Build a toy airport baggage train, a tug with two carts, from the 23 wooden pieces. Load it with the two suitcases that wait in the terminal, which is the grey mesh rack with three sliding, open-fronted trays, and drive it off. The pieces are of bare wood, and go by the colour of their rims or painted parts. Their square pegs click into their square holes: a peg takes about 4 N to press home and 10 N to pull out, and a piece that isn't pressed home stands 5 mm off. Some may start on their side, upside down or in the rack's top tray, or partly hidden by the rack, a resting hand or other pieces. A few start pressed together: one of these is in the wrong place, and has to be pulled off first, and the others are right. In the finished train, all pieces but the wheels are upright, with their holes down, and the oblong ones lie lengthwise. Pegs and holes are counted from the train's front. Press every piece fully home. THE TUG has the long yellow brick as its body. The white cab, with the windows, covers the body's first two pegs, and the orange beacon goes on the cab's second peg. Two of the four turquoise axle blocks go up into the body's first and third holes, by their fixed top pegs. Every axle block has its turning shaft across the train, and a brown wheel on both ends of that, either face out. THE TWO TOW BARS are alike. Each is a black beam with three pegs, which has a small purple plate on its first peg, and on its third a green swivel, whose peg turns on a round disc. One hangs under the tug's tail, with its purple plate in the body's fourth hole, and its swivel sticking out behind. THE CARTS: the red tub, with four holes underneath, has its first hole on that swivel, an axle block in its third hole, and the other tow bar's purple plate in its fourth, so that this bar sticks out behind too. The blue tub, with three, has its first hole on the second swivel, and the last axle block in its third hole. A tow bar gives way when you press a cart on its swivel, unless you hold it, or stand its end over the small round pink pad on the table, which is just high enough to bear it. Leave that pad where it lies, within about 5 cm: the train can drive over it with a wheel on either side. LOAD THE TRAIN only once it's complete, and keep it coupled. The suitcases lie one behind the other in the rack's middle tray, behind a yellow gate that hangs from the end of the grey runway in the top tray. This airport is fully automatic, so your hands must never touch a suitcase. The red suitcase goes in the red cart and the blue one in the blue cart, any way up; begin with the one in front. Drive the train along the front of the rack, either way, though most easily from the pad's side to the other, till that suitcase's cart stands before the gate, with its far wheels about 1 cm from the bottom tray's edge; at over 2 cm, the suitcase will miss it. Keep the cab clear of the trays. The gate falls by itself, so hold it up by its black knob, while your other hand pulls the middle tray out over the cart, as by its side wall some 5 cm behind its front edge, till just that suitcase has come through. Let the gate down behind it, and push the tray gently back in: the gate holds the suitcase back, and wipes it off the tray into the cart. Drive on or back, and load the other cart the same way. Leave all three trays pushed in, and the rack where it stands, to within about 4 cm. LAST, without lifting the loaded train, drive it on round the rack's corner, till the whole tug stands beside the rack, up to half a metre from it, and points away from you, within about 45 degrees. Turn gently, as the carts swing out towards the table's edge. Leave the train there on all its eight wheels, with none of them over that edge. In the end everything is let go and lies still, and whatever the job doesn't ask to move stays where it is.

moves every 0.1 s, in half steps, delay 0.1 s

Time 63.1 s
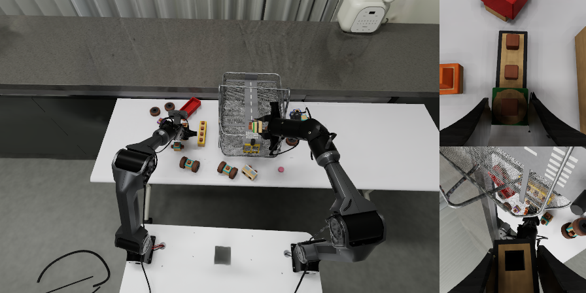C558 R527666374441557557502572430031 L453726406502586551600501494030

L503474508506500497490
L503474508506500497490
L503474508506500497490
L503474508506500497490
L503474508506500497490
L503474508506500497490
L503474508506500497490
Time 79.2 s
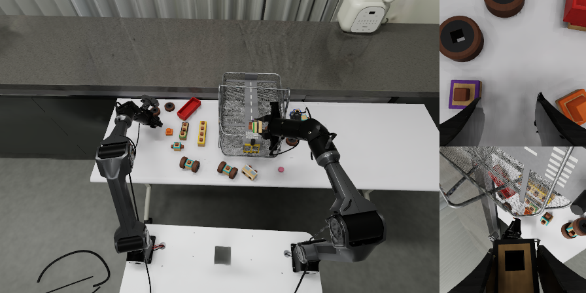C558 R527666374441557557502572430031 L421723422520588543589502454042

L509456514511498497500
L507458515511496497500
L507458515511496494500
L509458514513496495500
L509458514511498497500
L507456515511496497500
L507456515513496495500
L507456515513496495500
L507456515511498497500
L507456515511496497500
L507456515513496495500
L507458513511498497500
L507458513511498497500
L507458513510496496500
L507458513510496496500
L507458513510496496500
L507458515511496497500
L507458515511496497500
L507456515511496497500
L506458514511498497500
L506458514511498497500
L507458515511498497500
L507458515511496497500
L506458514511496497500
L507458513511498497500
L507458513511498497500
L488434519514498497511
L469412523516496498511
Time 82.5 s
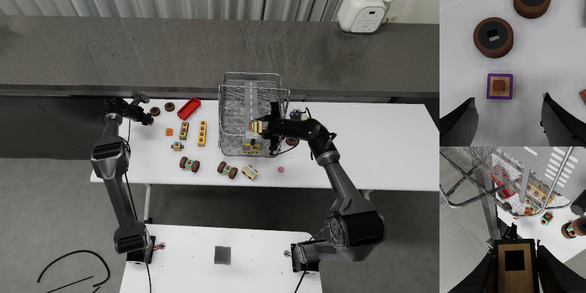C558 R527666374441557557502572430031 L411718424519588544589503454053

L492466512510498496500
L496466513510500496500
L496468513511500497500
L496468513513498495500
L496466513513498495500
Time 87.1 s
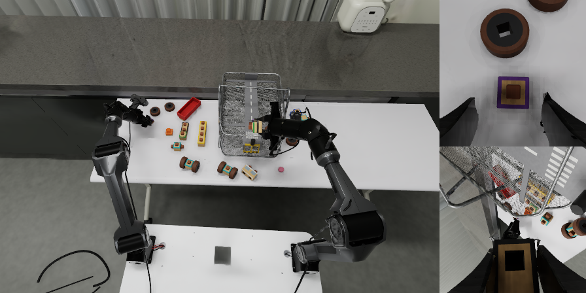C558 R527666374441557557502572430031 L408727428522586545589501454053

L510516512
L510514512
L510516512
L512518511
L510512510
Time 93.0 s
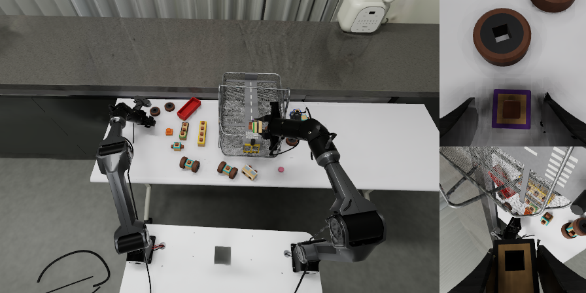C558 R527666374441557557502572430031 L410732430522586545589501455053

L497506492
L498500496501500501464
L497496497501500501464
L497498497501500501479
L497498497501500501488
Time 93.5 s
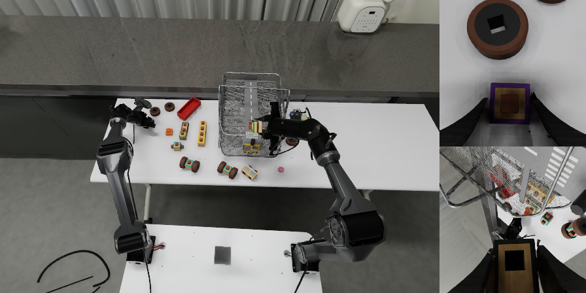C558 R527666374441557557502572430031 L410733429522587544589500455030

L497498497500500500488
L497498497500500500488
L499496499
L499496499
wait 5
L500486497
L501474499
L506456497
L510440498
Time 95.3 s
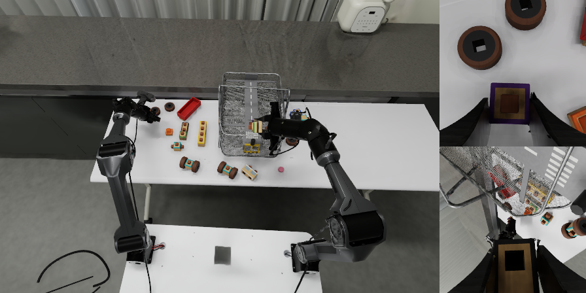C558 R527666374441557557502572430031 L420720426519587545593499463031

L563472483504476501490
L563474483504474501490
L555480486503478503490
L555486489506480503490
L548492490507480504490
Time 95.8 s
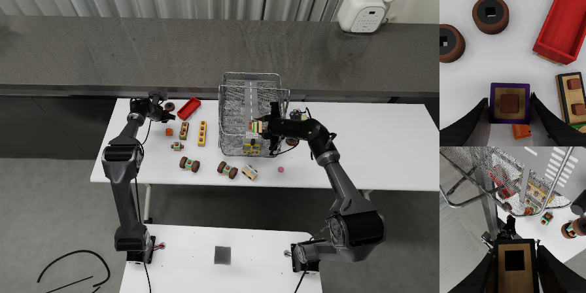C558 R527666374441557557502572430031 L434714421512588546598498478031

L541496492507482504490
L534496496507486504490
L518496504506492506490
L511502505507494507490
L509508505507494507490
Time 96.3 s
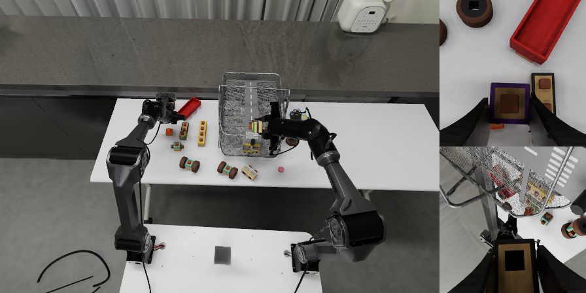C558 R527666374441557557502572430031 L443714418507588548599498489031

L510510504507496507490
L510510507507498507490
L510508507507498507490
L510506507509498505490
L510508507506498506490
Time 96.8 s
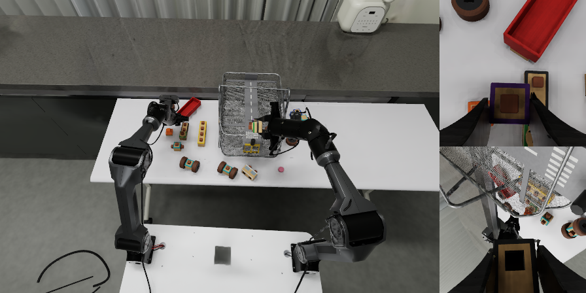C558 R527666374441557557502572430031 L446715417505588548600498494031

L503504508506500506490
L499502510507502507490
L495502511507504507490
L496502510507504507490
L496500510507504507490
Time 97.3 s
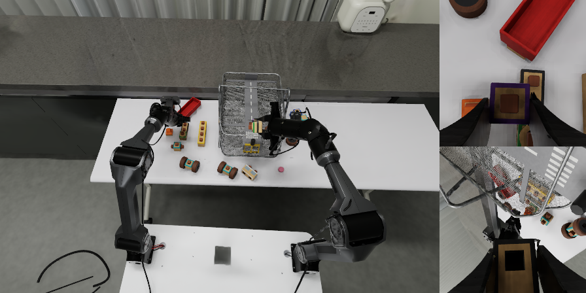C558 R527666374441557557502572430031 L447716416504587548600498496031

L496500510506504508490
L495500511507504507490
L497500511507504507490
L497500511507504507490
L496500510507504507490
L496500510506504508490
L496500510506506508490
L496498510506504506490
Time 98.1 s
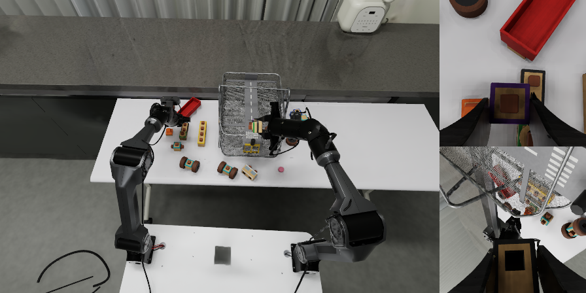C558 R527666374441557557502572430031 L447716416504587549600498496031

L496498510506504506490
L495498511506504506490
L495498511506504508490
L495498511506504508490
L495498511506504506490
L497498511506504506490
L496498510506504506490
L495498511506504506490
L495498511506504508490
L495498511506504508490
L495498511506504506490
L497498511506504506490
L496498510506504506490
L495498511506504506490
L495498511504504507490
L495498511507504507490
L495498511506504506490
L496500510504504507490
L496500510504504507490
L505506513504504504490
L514510514501504501490
L526520522502504504490
L532528525503506506490
L529534525502506507490
L522532524503506508490
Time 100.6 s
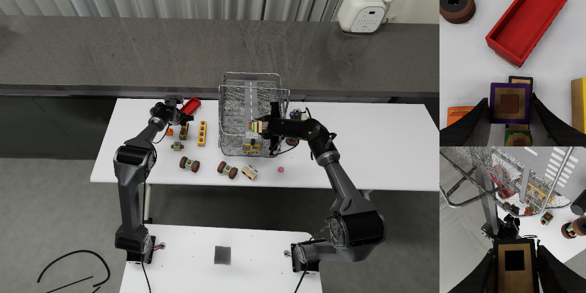C558 R527666374441557557502572430031 L452717419506587549600496495031

L513524524504506510490
L510520521504506510490
L506516520506506508490
L502518516504504507490
L499520513504504507490
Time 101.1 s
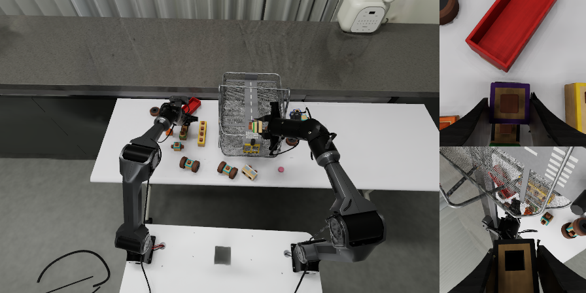C558 R527666374441557557502572430031 L455721421505587549600497494031

L498520514504504507490
L498520514506504508490
L498516514507504507490
L498512514507504507490
L497510511506506508490
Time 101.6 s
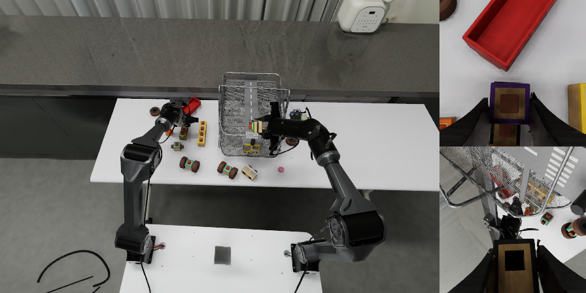C558 R527666374441557557502572430031 L455723421505587549600497494031

L497512509504506507490
L497512509504506507490
L497512509504506507490
L496512510504504507490
L496512510504504507490
L496512510504504507490
L497512509504506507490
L497512509504506507490
L496508507504504507490
L497508506503504506490
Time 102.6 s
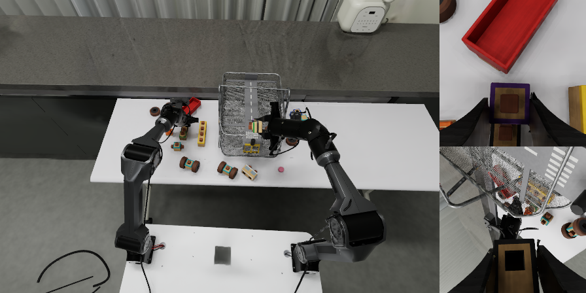C558 R527666374441557557502572430031 L455723422505587549600498494031

L497506506503504506490
L499506504503504506490
L499506504503504506490
L499508504503504506490
L497506506503504506490
L497506506503504506490
L497506506503504506490
L497506506503504506490
L497506506503504506490
L500506506
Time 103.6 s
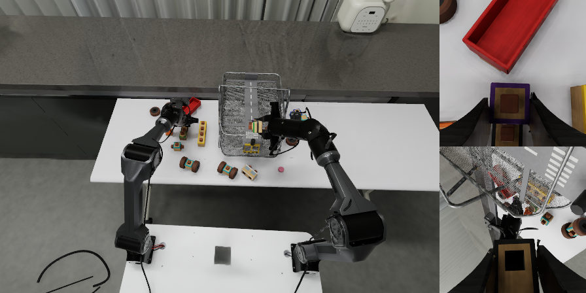C558 R527666374441557557502572430031 L455724422504587550600499493031

L500504503
hold
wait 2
L499502501
L500504503501498499490
L500506503
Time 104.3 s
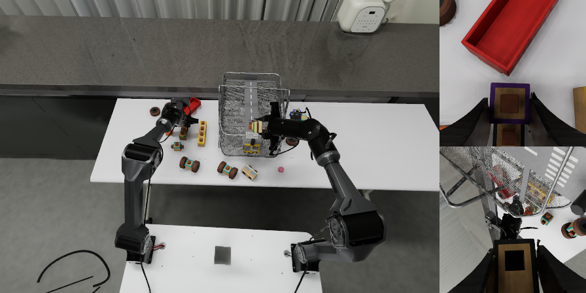C558 R527666374441557557502572430031 L455724422504586550600501492031

L499508501
L500508500
L500506500
L499504501
L500504500
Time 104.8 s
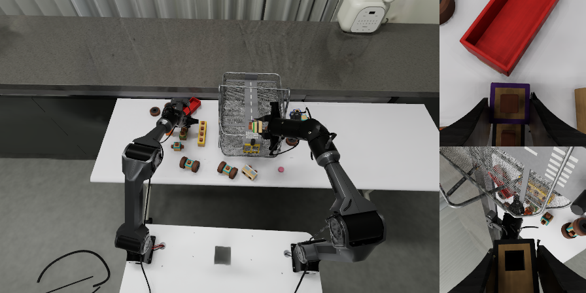C558 R527666374441557557502572430031 L455725422504586551600500492031

L500504500
L500504500
hold
hold
hold
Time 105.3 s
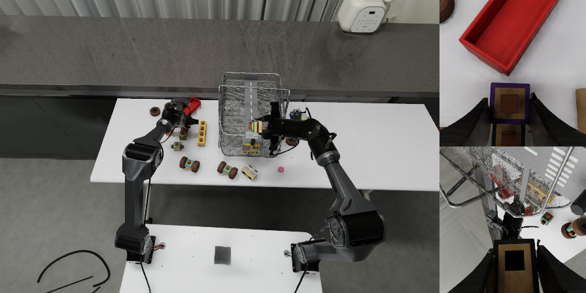C558 R527666374441557557502572430031 L455726423504586551600500492031

hold
L500502500
L500504500
L500506500
L500508500
L500506500
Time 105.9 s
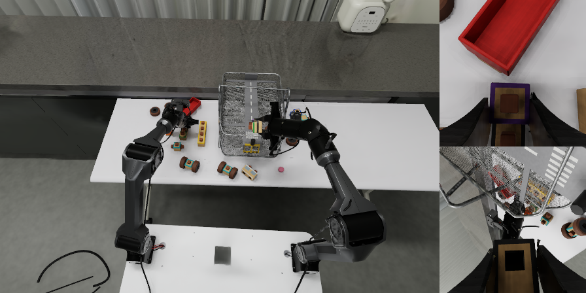C558 R527666374441557557502572430031 L455727423504586551600500493031

L499504499
L499504499
L499504499
L499504499
L499506499
L499504499
L499504499
L499504499
L499504499
L499504499
L499504499
L499504499
L500504497
L499504499
L499504499
L499504499
L499504499
L499504499
L499504499
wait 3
L500504500
L500506500
L500508500
L500510500
L497534486492500503490
L494560472483500503490
L491574463479498505490
L488588455473498505490
L483592451469498506490
L480596448463498507490
L483596448466498504490
L487596447470496499490
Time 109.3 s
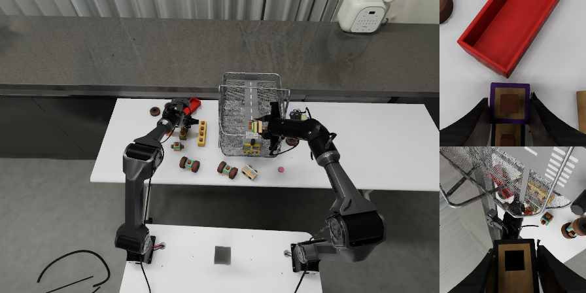C558 R527666374441557557502572430031 L455727423504586551600501492031

L487596447476496502490
L487596447479496508490
L489596448472496512490
L485596447466496515490
L488568464476498508490
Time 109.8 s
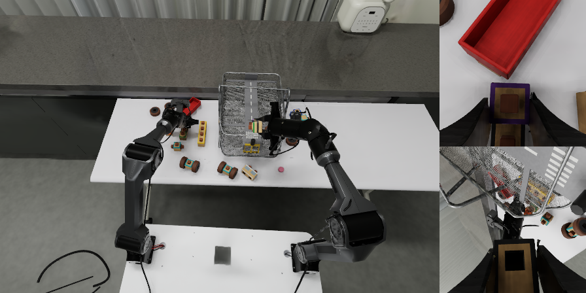C558 R527666374441557557502572430031 L455726423504585553600500493031

L490538482486498500490
L491526489492500500490
L497514494496500499490
L498516493
L497518494
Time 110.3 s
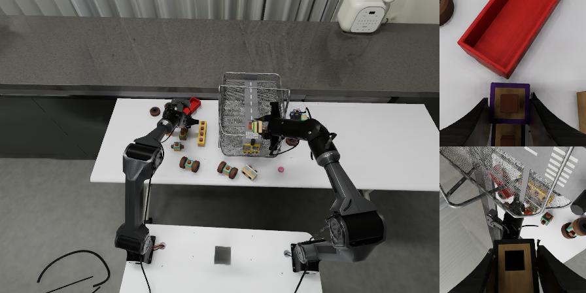C558 R527666374441557557502572430031 L455726423503585552600501492031

L498518493
L498518493
L498518493
L497518494
L498518493
L498516493
L496512490
L494508489
L493510487
L490510485
L488510486
L488510489
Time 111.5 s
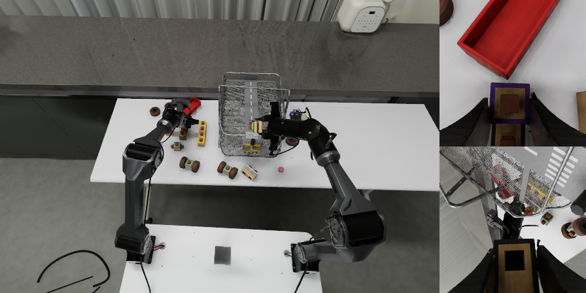C558 R527666374441557557502572430031 L455726423504585553600501492031

L493510490494498500490
L497510492
L497510494494498500490
L500510497
L501510499
L503510497
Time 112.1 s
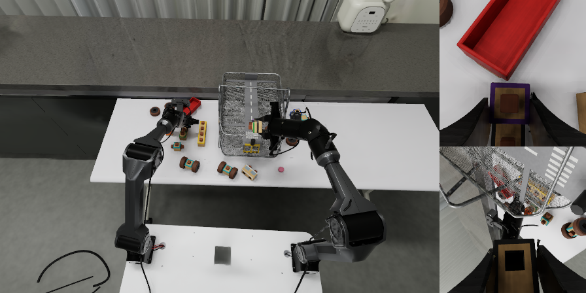C558 R527666374441557557502572430031 L455726424504585553600501492031

L504510493
L504510490
L501510487
L498510484
L494510483
L491510480
L488510480494498500490
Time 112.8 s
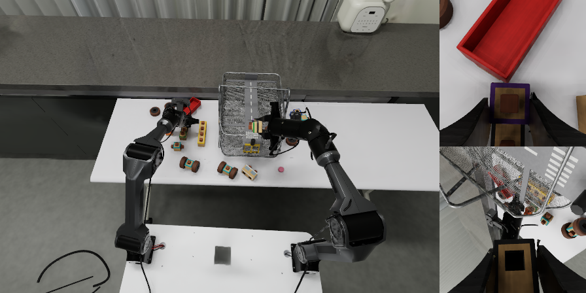C558 R527666374441557557502572430031 L455726424504585553600500492031

L490512479493498502490
L493514485493498502490
L493516487493498502490
L497518489493500502490
L500520489493500502490
L500520489493500502490
L500518489494498500490
L498518490493498502490
L497518489493500502490
L496518490493500502490
L496520490493500502490
L497520489493498502490
L498518490494498500490
L498504493494498500490
L500488497494498500490
L501484496
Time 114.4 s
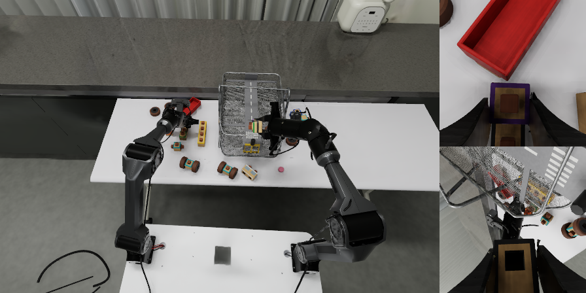C558 R527666374441557557502572430031 L455726424504585553600500492031

L500478494
L498472496
L497468500
L499470501
L499474504
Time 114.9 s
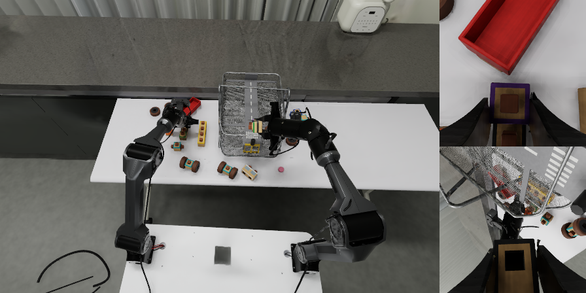C558 R527666374441557557502572430031 L455727422503587549600501493031

L499476507506498500490
L502478507506498500490
L500478508506498500490
L500476508507500498490
L499474507507500498490
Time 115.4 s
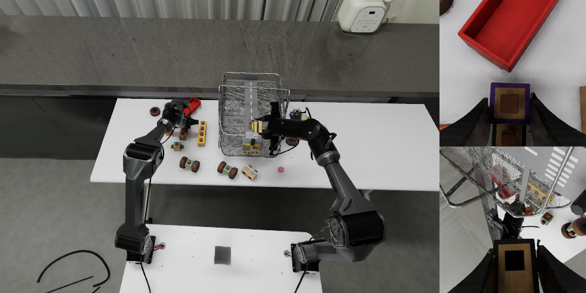C558 R527666374441557557502572430031 L454727422503588548600501493031

L500472508507500498490
L502472507507500498490
L500470508507500498490
L500472508507500498490
L500472508507500498490
L500472508507500498490
L500470508507500498490
L500472508507500498490
L500472508507500498490
L500472508507500498490
L500472508507500498490
L500472508507500498490
L502474507506500500490
L502478507
L502486504
L500490503
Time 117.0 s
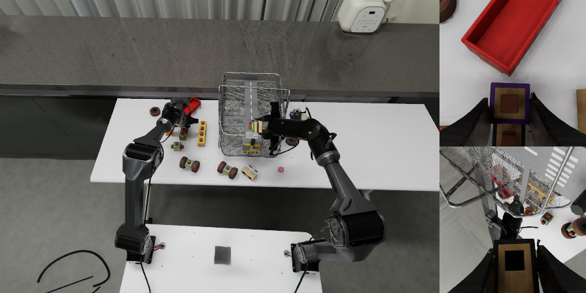C558 R527666374441557557502572430031 L455725423503587549600500493031

L501492501
L501492501
L501492501
L501492501
L501492501
L501492501
L501494501
L500494500
L500494500
L500494500
L500496500
L500496500
L500496500
L500496500
L500496500
L500496500
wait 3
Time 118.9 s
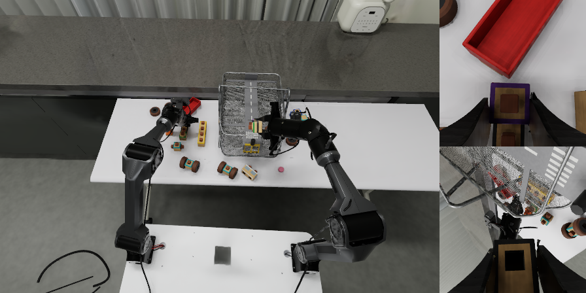C558 R527666374441557557502572430031 L455724423503587550600500493031

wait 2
L500498503501498499490
L502494507501496499490
L502496507
L502502504
L500510500
L501514499
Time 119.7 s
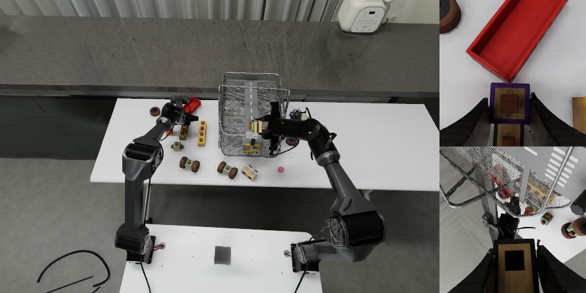C558 R527666374441557557502572430031 L455723424503586551600500495031

L501514499
L500514500
L500514500
L500514500
L499514499
L500514500
L500512500
L501512499
L500512500
L500512500
L500514500
L500514500
L500512500
L500512500
L500512500
L500512500
L500512500
L500510500
L500506500
